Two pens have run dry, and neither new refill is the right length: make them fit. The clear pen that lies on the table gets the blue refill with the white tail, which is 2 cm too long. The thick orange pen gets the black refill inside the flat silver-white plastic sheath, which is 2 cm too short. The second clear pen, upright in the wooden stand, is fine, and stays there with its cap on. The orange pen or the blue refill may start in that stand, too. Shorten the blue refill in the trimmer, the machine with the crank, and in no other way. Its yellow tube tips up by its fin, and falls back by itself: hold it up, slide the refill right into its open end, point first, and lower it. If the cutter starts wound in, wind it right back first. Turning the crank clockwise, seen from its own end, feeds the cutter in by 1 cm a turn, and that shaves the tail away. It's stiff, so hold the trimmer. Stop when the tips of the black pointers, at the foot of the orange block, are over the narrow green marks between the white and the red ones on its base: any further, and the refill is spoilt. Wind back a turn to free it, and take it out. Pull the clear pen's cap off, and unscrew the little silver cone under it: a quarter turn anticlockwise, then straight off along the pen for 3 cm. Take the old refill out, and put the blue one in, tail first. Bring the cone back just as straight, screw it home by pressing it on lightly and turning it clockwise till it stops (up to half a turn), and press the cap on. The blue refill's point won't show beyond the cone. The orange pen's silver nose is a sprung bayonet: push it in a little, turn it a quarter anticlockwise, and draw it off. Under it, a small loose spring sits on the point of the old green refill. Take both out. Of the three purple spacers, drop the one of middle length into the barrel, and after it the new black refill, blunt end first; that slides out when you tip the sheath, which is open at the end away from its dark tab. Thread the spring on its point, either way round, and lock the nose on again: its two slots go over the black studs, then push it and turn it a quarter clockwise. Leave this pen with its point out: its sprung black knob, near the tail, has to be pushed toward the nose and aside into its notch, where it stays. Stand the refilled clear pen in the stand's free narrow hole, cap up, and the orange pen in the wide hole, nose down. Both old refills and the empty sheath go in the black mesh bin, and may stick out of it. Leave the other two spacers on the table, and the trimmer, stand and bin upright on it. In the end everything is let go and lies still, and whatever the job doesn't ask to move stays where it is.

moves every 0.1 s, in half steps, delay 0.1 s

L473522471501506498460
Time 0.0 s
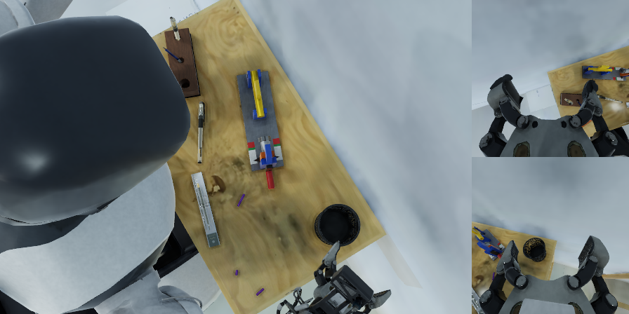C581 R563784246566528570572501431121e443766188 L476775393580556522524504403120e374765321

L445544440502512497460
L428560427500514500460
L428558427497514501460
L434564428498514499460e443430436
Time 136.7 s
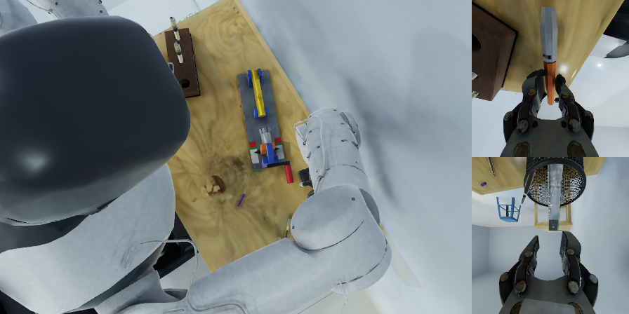C581 R553799260522574437595500533042e533690253 L446831341507599492428499430018e389729387

R411476565531510507500e476440501 L563472455464500463490
R416472563530510505500 L561476455466498464490
R413474564531512507500 L560478457466498464490
R412474563531512507500 L560478457466498464490
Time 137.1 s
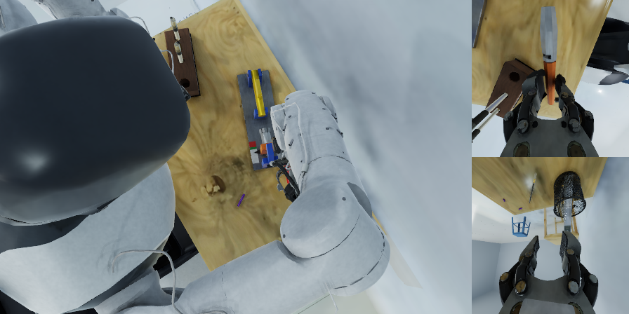C581 R534795273513588454597498523042e530680252 L460825329534587465429500430018e386725388

R412474563532512506500 L559480459466498464490
R412476563531510507500 L561482458466500464490
R412476563531510507500 L561482458466500464490e503546483
R410476562531512507500e512504481 L562480456464498463490e506558478
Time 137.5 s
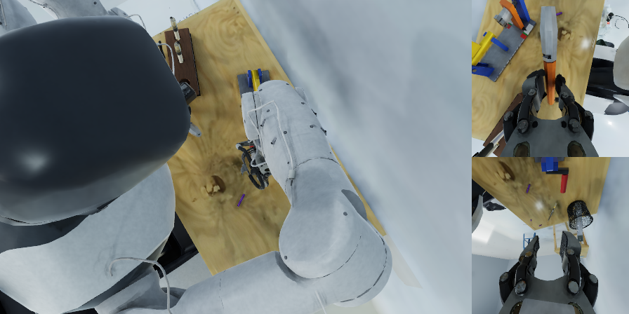C581 R516790287506596474599498513042e530676248 L474819319555562444428501430018e387730386

R412476558529510506500e515512483 L561482455463496465490
R410478557528510508500 L561484455463498465490
R426482548525508506500 L560484457466498464490
R441486539520506505500 L559484459467498466490
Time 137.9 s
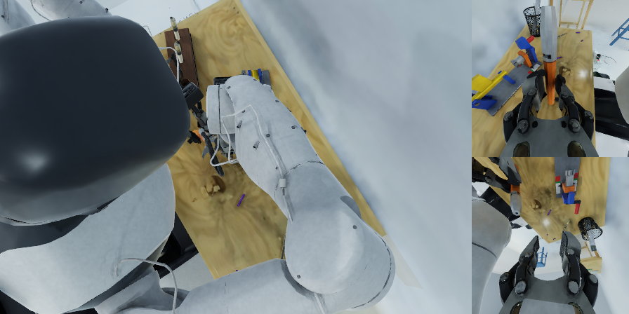C581 R500786299501600494600499505042e531677247 L486813308569526432430501429018e391743380

R460490522511504505500 L549488467472500473490
R474494512508502503500 L542492474478500479490
R487498506e507512497 L530496486488498485490
R493500500e507510497 L519500493492498490490e509524477
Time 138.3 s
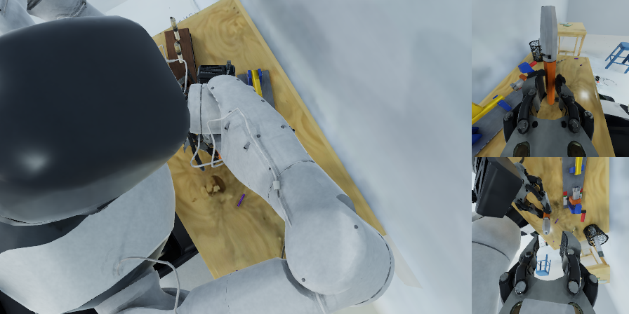C581 R494784303500600501600500503042e531678247 L495811302571503430430501429018e397754373

L509502501
L505504503
L502500504
hold
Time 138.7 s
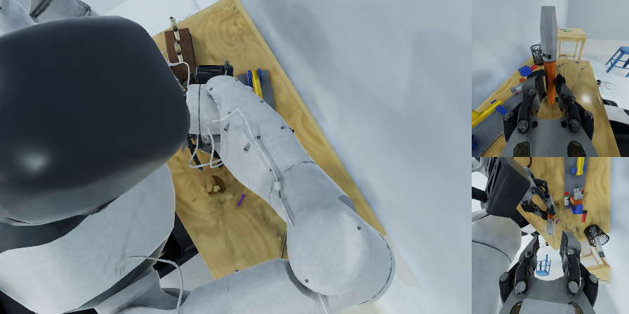C581 R494784303499600501600501503042e532680248 L496811302572500430430501428018e399756371

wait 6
R499522497500500500493
R501544494497500501493
R500556493497500501495
R501556498
R499542497
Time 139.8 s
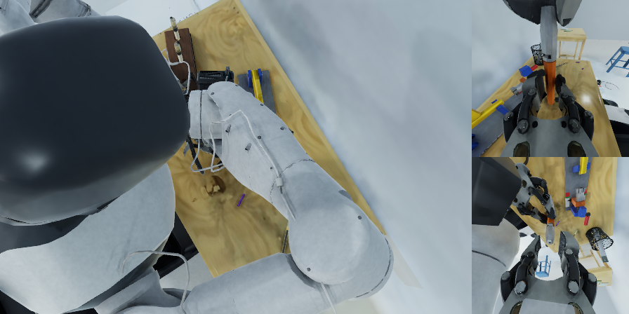C581 R494794302499600501600501503035e533685250 L496811302572500430430501428018e399756371

R501528498e506528506
R502514501e506518501
R499504502
hold
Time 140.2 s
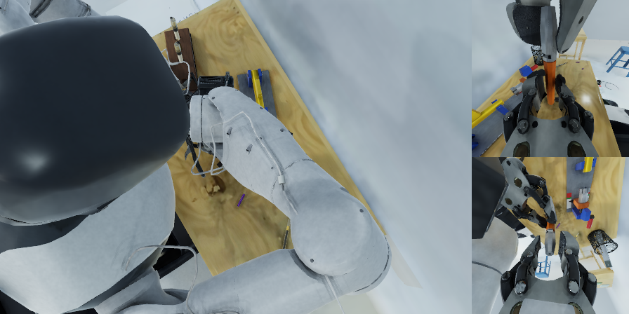C581 R494798302499600500600501503035e534688251 L496811302572500430430501428018e398756371

hold
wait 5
R500500500500500500465
R498500499500500500465
R498500499500500500480
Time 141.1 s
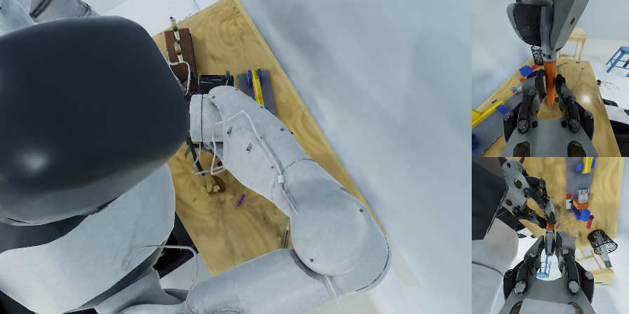C581 R494797302499600501600501503021e534688251 L496811302572500430430501428018e398756371

R500500500500500500481
R500500500500500500481
R498500499500500500481
R498504499
R500508500
R501506498500478500490
R501504498500454500490
R501500498498448499490
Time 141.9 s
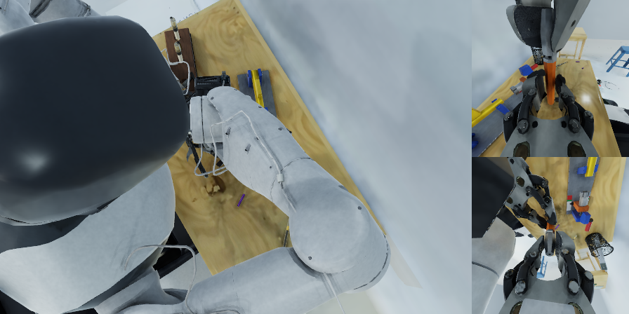C581 R494798302499600501598501519021e533687252 L495811302572500430430501428018e398756371

R501500498498448499490
R501500498500448500490e499498502
R501502498501448498490e501502498
R501502498500450500490
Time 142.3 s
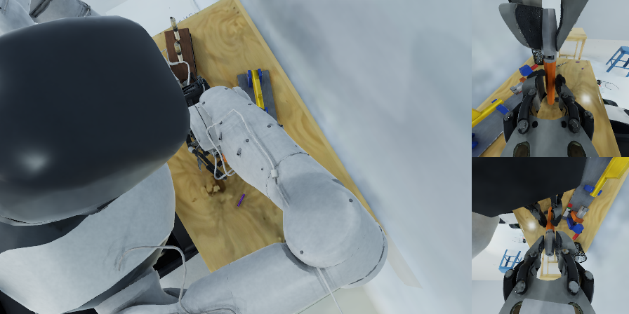C581 R494798302499600500583501555021e531685253 L496811302572500430430501428018e398756371

R501502498498450499490
R501502498500448500490
R501502498500448500490
R501502498500450500490
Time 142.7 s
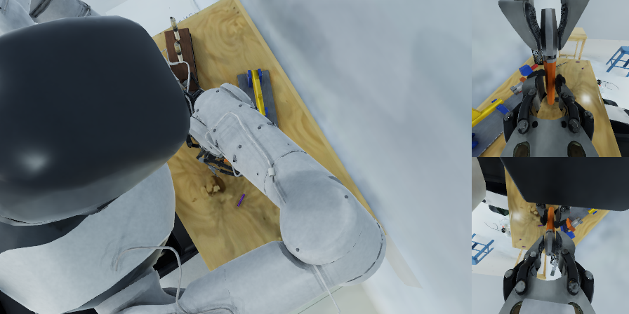C581 R494798302499600500556501583021e530684254 L496811302572500430430501428018e398756371

R501502498501448498490e505508496
R501502498501448498490e509512494
R499502497500450500490
R499502497498450499490
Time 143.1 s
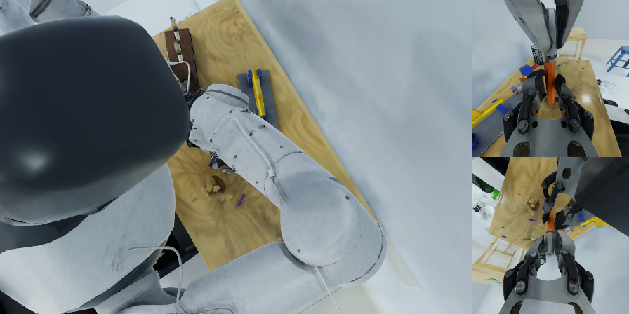C581 R494798302500600500520500598021e531684254 L496811302572500430430501428018e398756371

R499502497498450499490
R499490497500472500490e506502490
R499480497499494502490e506494487
R498454499 L499504502
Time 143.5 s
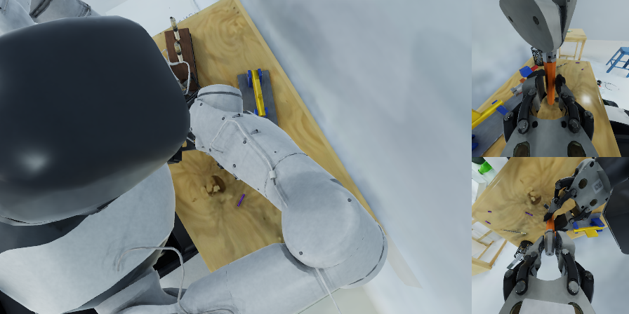C581 R494796302501600499498501600021e531682252 L496810301572499430430501428018e399756371

R497430501 L498508503
R499418502 L500508504
R502418501 L500508504
R520464475 L499506502
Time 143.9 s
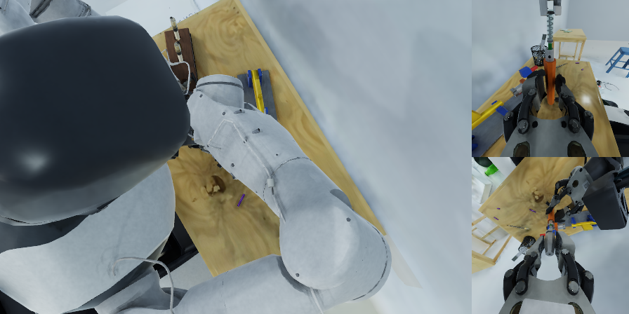C581 R494781302500600498498502600021e530676246 L496810302572499430430501428018e399756371

R539510449 L499504502
R545548427 L499504502
R545564424 L499504502
R543574423 L499504502
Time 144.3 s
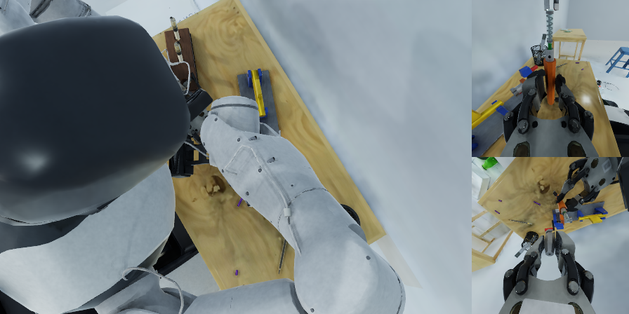C581 R503788290502600500497500600021e535678235 L496810302572499430430501428018e399756371

R542578425 L499504502
R537588433
R532594440
R523602460
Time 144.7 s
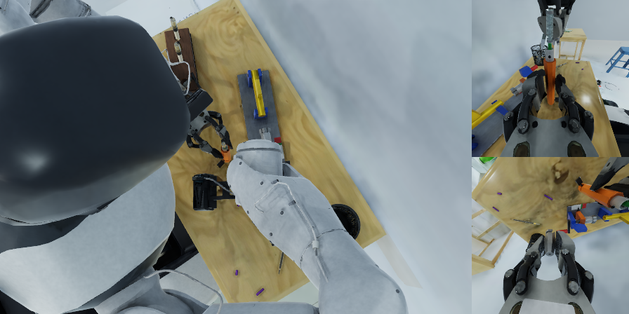C581 R512805278501600500497500600021e541690227 L496810302572499430430501428018e399756371

R515610476e513570517
R506612490
R502610497
R497592498
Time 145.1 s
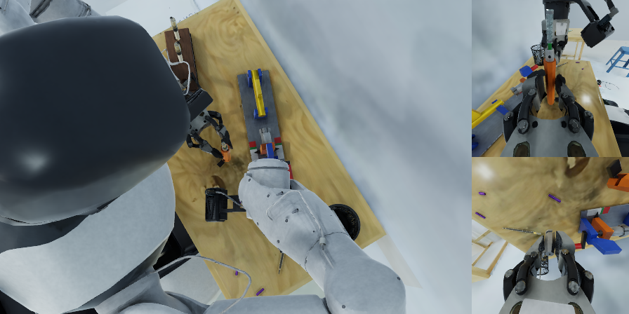C581 R515827277501600500498500600021e543704230 L496811302572500430430501428018e399756371

R496576495
R498550496
R498532496e498530499
R498514499e499518494
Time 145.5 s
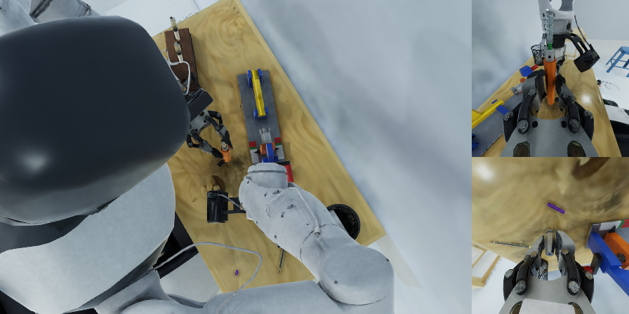C581 R515838276500600499498501600021e543713234 L496811302572500430430501428018e399756371

R498506499
R501500498
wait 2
R499500497501498498514
R499500497501498498512
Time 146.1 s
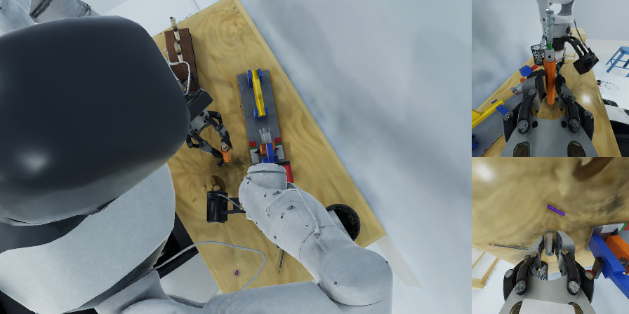C581 R515838276501600500498500600022e542715233 L496811302572500430430501428018e399756371

R498500499500500500509
hold
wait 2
R498452499
R498404499
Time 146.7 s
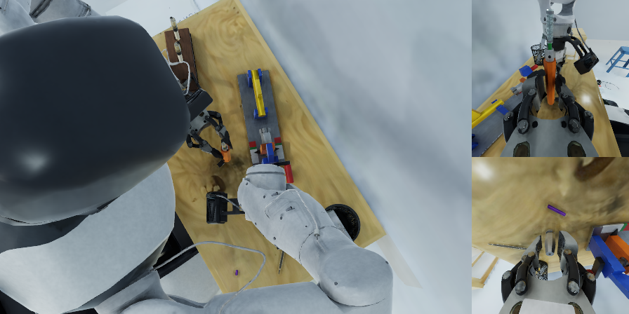C581 R514835275501600499498501600031e543711232 L496811302572500430430501428018e399756371

R499380509
R499380513
R485384528503504499500
R475388541503506499500
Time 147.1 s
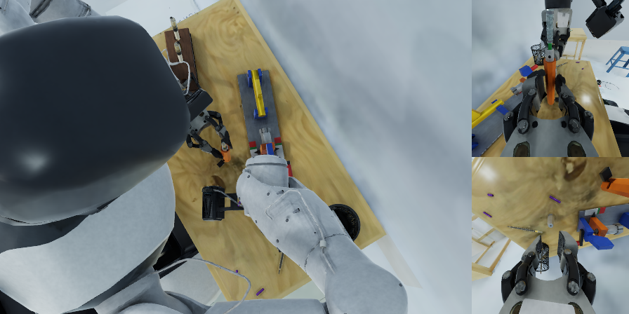C581 R513812278500600499500501600031e542696228 L496811302572500430430501428018e399756371

R469392547503506499500
R469394549501506498500
R462402557501506498500
R455410564502508497500
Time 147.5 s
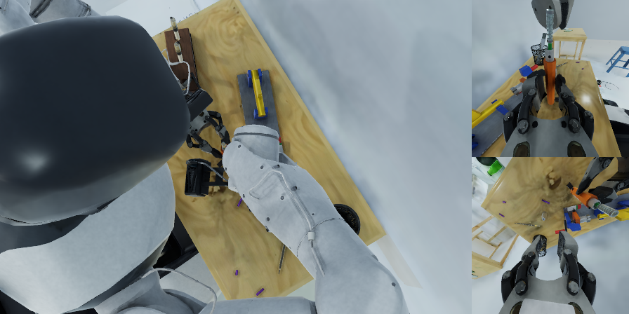C581 R505790287499600498507502600031e537683233 L496811302572500430430501428018e399756371

R447448578502512497500
R441482588504512498500
R461522556501506498500
R485550524
